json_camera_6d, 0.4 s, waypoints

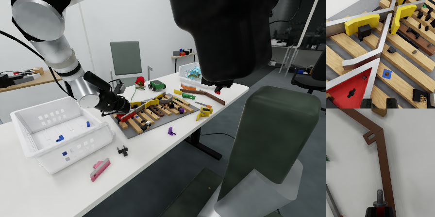R 353 -119 980, -25 63 73, 93 -4 35, 10. L -187 11 742, 36 30 88, 93 -5 -37, 16. Camera 447, 0 -88 -48
{"right": {"position": [0.353, -0.119, 0.980], "rotation": [-0.253, -0.772, 0.584, 0.935, -0.039, 0.354], "gripper": 0.010}, "left": {"position": [-0.187, 0.011, 0.742], "rotation": [0.068, -0.952, 0.298, 0.930, -0.048, -0.365], "gripper": 0.016}}

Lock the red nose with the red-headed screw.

{"right": {"position": [0.274, -0.127, 0.935], "rotation": [-0.071, -0.699, 0.711, 0.946, 0.179, 0.270], "gripper": 0.000}, "left": {"position": [-0.152, -0.018, 0.732], "rotation": [-0.399, -0.843, 0.360, 0.860, -0.480, -0.172], "gripper": 0.016}}
